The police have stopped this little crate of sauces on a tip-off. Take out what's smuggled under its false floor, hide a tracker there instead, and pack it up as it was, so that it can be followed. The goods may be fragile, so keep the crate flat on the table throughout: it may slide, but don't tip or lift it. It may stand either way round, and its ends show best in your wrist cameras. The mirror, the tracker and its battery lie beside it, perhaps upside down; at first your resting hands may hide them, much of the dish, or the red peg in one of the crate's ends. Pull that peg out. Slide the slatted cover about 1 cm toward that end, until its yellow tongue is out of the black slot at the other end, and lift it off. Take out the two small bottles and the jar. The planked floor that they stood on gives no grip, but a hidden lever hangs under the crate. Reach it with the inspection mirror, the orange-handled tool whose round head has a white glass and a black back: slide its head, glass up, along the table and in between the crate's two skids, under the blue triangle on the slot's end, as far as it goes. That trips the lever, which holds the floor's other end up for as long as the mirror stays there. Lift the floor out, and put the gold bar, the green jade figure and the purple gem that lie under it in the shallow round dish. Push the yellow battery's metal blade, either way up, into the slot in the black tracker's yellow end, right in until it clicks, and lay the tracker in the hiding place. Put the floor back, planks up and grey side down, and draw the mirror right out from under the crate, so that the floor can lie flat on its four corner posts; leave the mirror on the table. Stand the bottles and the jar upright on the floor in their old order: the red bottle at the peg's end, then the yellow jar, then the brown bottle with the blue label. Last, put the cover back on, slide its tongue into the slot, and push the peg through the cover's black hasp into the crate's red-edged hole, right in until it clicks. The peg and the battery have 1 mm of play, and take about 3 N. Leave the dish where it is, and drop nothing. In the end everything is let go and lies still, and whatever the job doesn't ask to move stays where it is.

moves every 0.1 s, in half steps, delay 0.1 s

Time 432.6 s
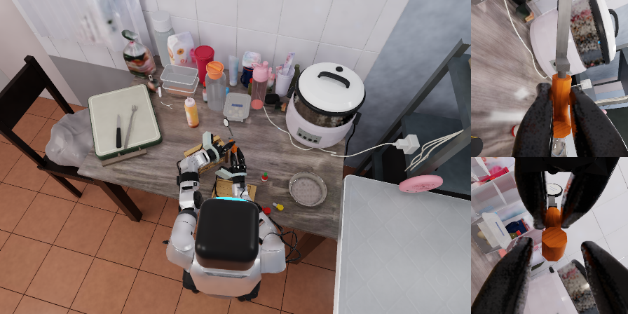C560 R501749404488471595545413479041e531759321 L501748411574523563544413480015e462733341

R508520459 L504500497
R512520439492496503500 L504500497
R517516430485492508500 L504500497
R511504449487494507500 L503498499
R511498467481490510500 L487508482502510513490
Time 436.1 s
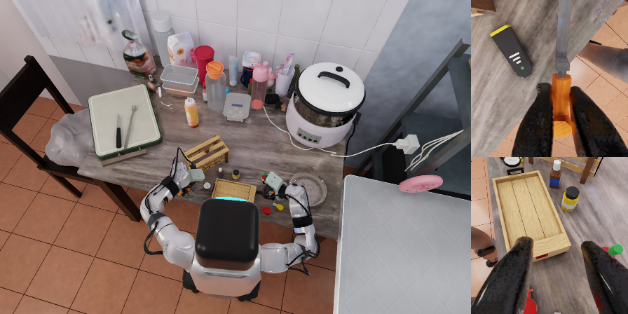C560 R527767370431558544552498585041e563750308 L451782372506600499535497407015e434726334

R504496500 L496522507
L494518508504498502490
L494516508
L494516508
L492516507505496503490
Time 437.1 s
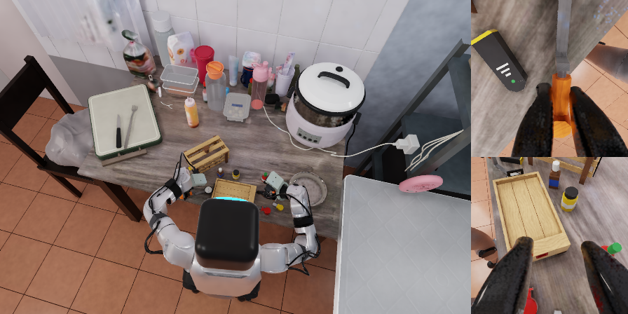C560 R527767370431557544553500585041e563750308 L452790371504600499534498406015e435729334

L491498509
L491498509
L494498508
L496498507
L498500504
hold
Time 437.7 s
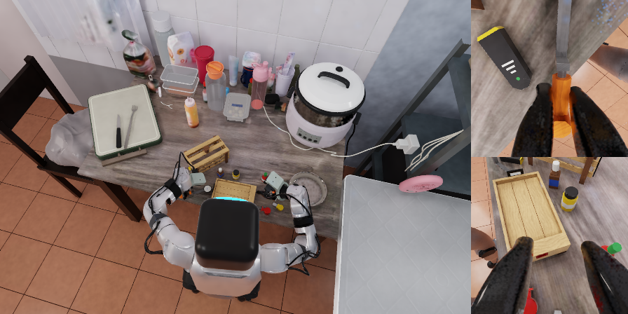C560 R527767370431557544553500585041e563750308 L451790372504600501535500406015e435730334

hold
hold
L503516499
L506534501500502500490
L512530502500508500490
L515514506500512500490
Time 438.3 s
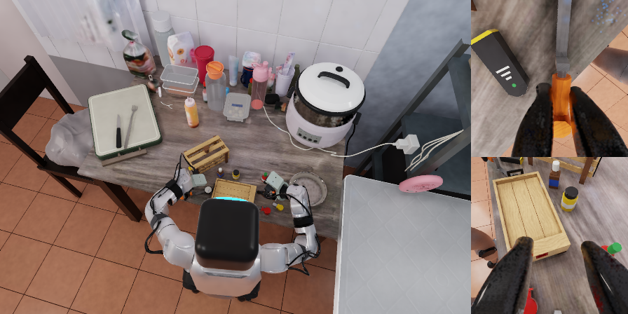C560 R527767370431557544553500585041e563750308 L452793372504600501535499406015e437731334

L528502508500520500490
L545500508500526500490
L554500508500532500490
L553502507500532500490
L542502506500526500490
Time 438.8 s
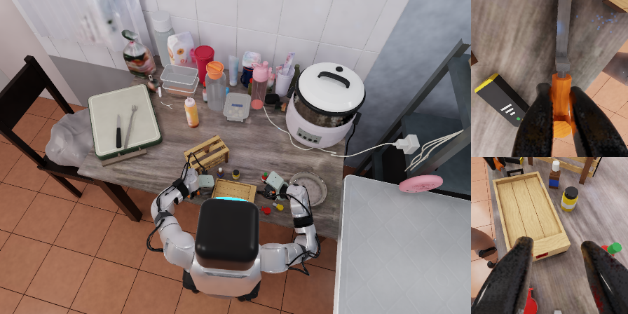C560 R527767370431557544553500585041e563750308 L461794374505600501519500402015e441733336

L534500504500520500490
L527500505500516500490
L528500503499516502490
L532500503498516499490
L536500501498518499490
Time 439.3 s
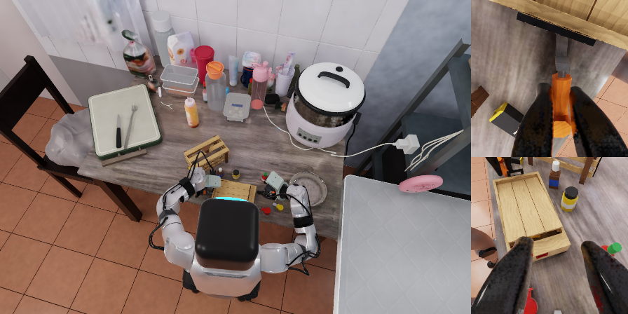C560 R527767370431557544553500585041e563750308 L467794375505600501507501400015e446733338

L533500502498518499490
L529498504500516500490
L521500502500512500490
L512498499500506500490
L508498497500506500519
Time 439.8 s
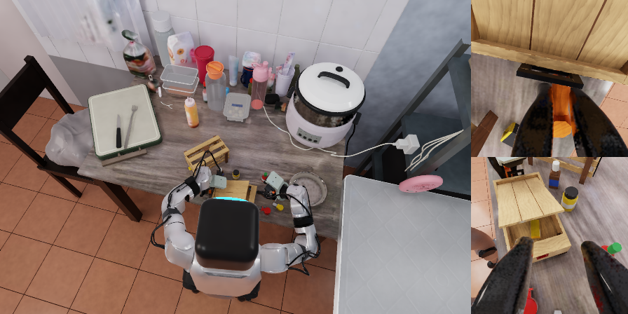C560 R527767370431557544553500585041e563750308 L473795376506600500498500400015e450733339

L508498497500504500519
L508498497500504500516
L505498498
L504452497
L503406495501502498500
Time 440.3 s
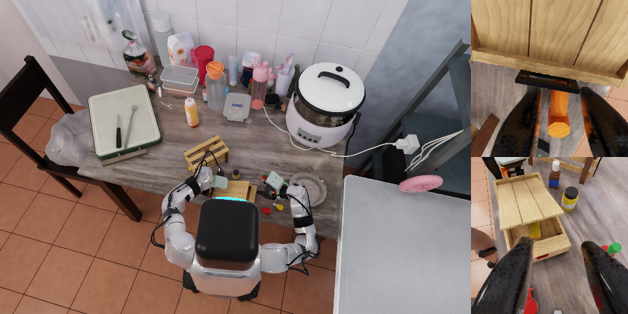C560 R527767370431557544553500585041e563750308 L474793376506600500496500400033e449732339

L513402475516502490500
L526426450528504481500
L537462438537506477485
L541480440541508474485
L540498453543508473491
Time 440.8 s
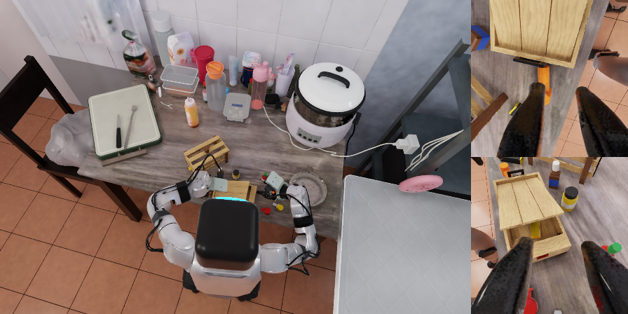C560 R527767370431557544553500585041e563750308 L477780368514598515494516401024e438728336

L536502469548506473500
L535500485548506473500
L535494494547504475500
L537490499547506475500
L537490499547508475500
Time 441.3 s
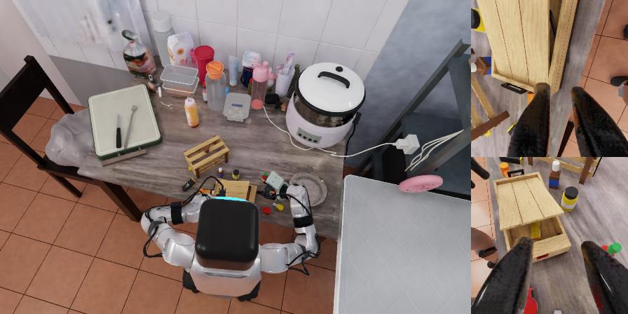C560 R527767370431557544553500585041e563750308 L484782361533585542496546411019e432739326

L536492496547508475500
L539492495545508474500
L539490495545510474500
L536492496544508476500
L537492494543508478500
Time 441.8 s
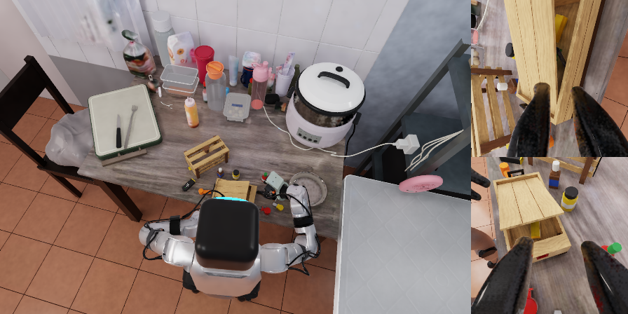C560 R527767370431557544553500585041e563750308 L491781361548559565503573431019e430747316

L538494493542508477500
L534496491542510477500
L533496488542510477500
L534496486542510477500
L535498485540508476500
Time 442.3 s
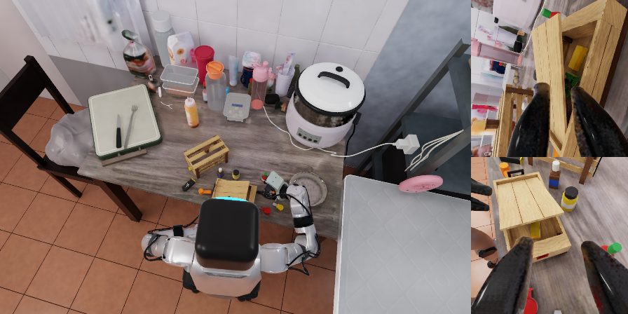C560 R527767370431557544553500585041e563750308 L498779361559527576514589458019e433752311

L531502485537508477500
L524504484531508480500
L520504483524508484500
L517502484521506486500
L519502485521506486500
